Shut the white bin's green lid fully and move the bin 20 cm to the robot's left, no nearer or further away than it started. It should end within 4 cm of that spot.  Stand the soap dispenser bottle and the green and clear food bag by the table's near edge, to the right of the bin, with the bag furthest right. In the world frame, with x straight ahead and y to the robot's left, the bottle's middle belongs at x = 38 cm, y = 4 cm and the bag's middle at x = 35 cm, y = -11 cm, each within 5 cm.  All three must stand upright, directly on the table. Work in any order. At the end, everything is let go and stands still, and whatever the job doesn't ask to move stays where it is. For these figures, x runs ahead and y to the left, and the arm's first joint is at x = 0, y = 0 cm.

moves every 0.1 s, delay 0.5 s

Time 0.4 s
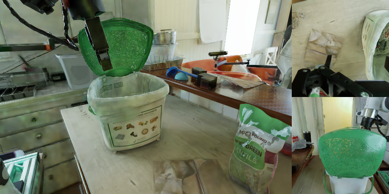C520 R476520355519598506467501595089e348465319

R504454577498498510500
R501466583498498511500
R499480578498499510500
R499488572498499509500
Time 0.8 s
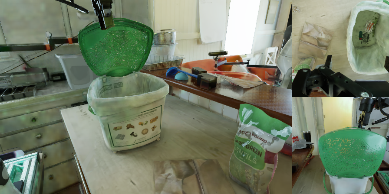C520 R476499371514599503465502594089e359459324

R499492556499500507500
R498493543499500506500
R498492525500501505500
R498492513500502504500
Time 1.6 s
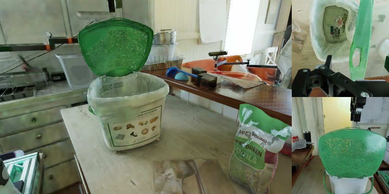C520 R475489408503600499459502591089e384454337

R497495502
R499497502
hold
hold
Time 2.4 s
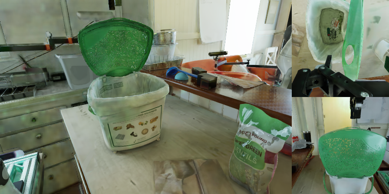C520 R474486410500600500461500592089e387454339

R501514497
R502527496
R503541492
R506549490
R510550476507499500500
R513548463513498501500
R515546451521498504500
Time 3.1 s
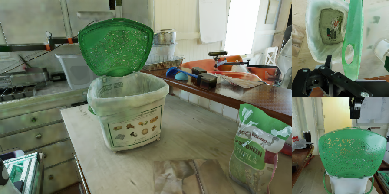C520 R475488409498600499462500592089e387454339

R516544446526498505500
R514547448530498506500
R513551453532498507500
R510557461534499508500
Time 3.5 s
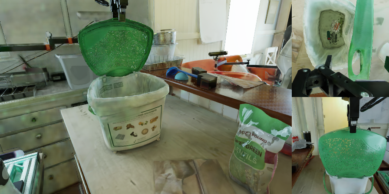C520 R478501406494600502463496593089e386454337

R509561468534499508500
R508562475532499507500
R509562479529499507500
R510556479522499505500
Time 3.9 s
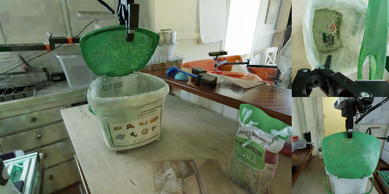C520 R484513391483594530466466588089e384454332

R511550477516499503500
R510541473512493497500
R510535470509487491500
R513534464508478482500
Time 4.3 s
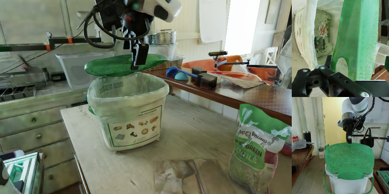C520 R487529381473576559473435571089e389454329

R516536459507471475500
R515543462507466471500
R512551464505463469500
R505560475504462469500
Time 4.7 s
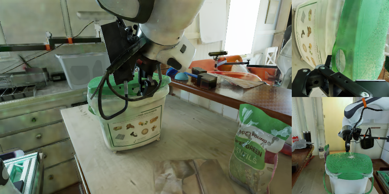C520 R491542373470566569471425560089e400455330

R502566483503462468500
R499570492502463466500
R495572498502462466500
R488568507503462466500
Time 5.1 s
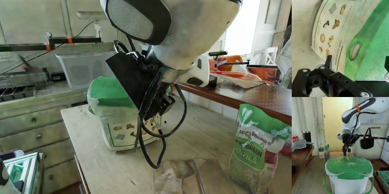C520 R496552363470568567438432540089e408457332

R484563513503462466500
R482552519503466468500
R482542523503470470500
R484530521503477476500
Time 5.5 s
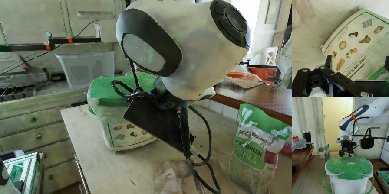C520 R498570361470573561411455509089e416460335

R485521517502482480500
R488512509501488486500
R490506502500493490500
R492502499500496492500
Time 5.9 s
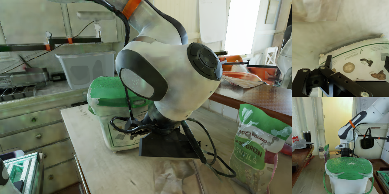C520 R495586366472579555404483476089e419461337

R493500498500497493500
R493500498500498494500
R493501498499498495500
R492501498499499496500
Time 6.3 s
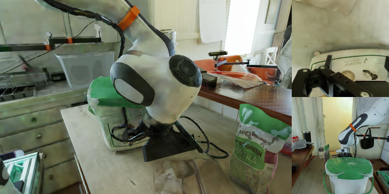C520 R493591371474581553407495463089e419461339

R493501499
R495500499
R498500499
hold
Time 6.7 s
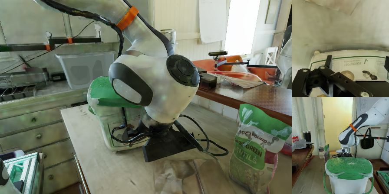C520 R493591371476581553408498461089e417460339

R502501499
R502502499
R502502499
R502502500
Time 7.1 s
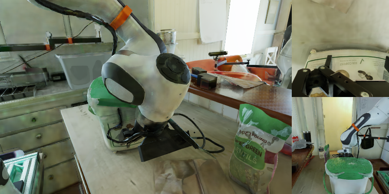C520 R491591371478582553408500461089e415459338

R502502500
R502502500
R502502500
R502502500
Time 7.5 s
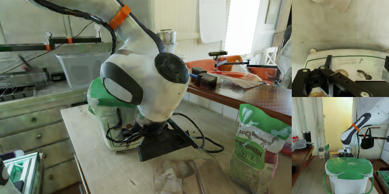C520 R491591371478582553408500461089e415459338

R502501500
R502501500
R502500500
hold
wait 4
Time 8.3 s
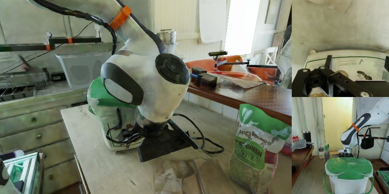C520 R491592371478582552408500461089e415459338

hold
R496500508
R493500516
R489500526500498500500
R486500533500498500500
R484500538500497500500
R483500540500496500500
R481500543500496501500
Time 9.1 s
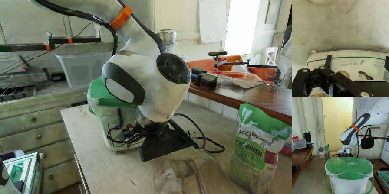C520 R491592372477582552408500460089e415459339

R480500544499496500500
R476500543499499500500
R473500542499503500500
R468500540499507500500
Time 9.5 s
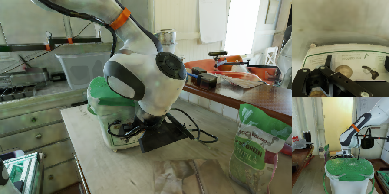C520 R488592381474582551411501455089e415459341

R465498537499509500500
R462496536500514500500
R462494535500518500500
R461493533499520500500
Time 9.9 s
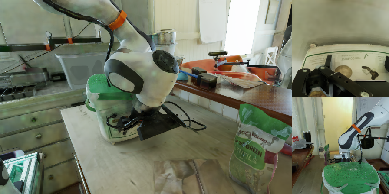C520 R484592394472582550413500450089e414459344

R461493532499521500500
R464493528499519500500
R468493523499517500500
R478494511499512500500
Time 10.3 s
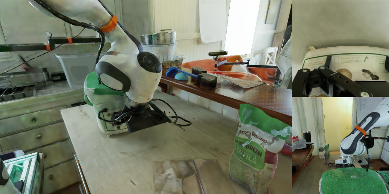C520 R476593406476581553409500459089e409458345

R486494503499508499500
R492494497499505499500
R494495496499504499500
R494495496499504500500
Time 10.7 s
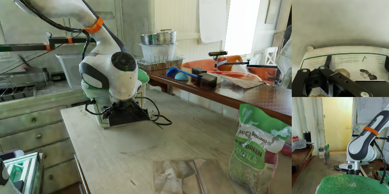C520 R467593417485581556403500475089e403457345

R494496496499504500500
R495496497
R496496497
R498497498
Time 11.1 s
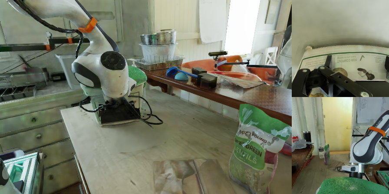C520 R465593419488581557402500479089e401456345

R500499498
hold
R502502499
R502502500
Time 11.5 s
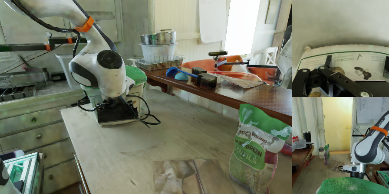C520 R463592418489582556402500482089e399455344

R502502500
R501502501
R501502501
R501502501
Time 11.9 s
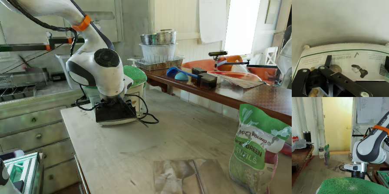C520 R463591418490582557401500483089e397455343

R501502501
R501502501
R501502501
R501501501
R502500501
R502499502
R502499502
hold
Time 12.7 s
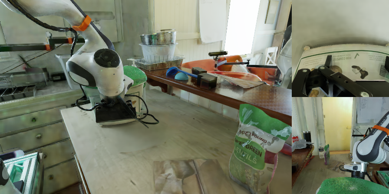C520 R463591417490582556401500483089e398455343

hold
hold
hold
hold
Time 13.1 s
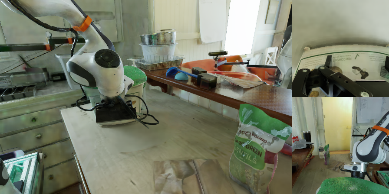C520 R463592418490582556401500483089e398455343

R505488487499498499500
R511476474499496498500
R516453461498495498500
R518431454499495498500
R511410465499495498500
R502399477499495498500
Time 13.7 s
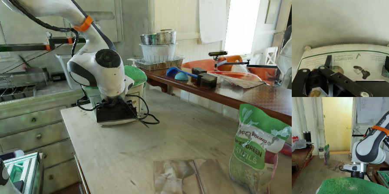C520 R464592418490582556402500483089e397455342

R494395490498494498500
R491396497497494498500
R495406513496494498500
R500416528495493498500
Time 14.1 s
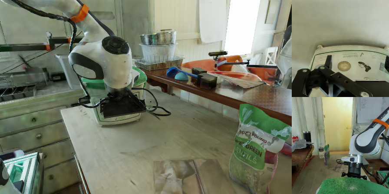C520 R472578407489584553403503475089e390454336

R505443553494493498487
R510467573493493499487
R514489587493493500490
R519502593493493500500
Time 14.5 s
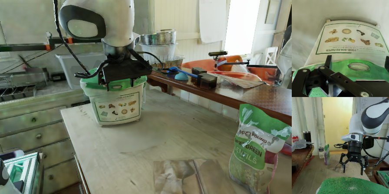C520 R472546407488584552406507468089e377454328

R525507596494494500500
R528507598494495498500
R528505592495496498500
R526502586496496497500
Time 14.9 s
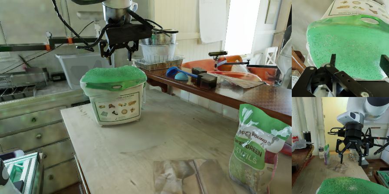C520 R473530425488586549409510460076e380455331

R523500568497498498500
R520499554497499498500
R515499533498500498500
R509498518
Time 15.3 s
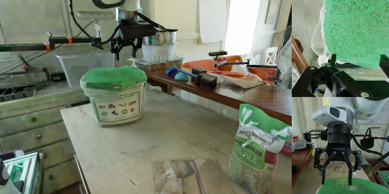C520 R476532452485589544413509452076e396456344

R504497508497502499500
R501496503497502499500
R499497502497502500500
R498498501497502500500
